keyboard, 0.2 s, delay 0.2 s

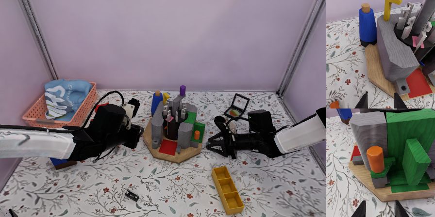R 169 609 512, -88 39 28, 34 8 94, 35. L -91 537 517, 43 51 74, 88 -4 -48, 34. Camera 679, 0 65 76, 100 0 0

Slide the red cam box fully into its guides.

R> r1 L> a39 f17 w22 q10 x1
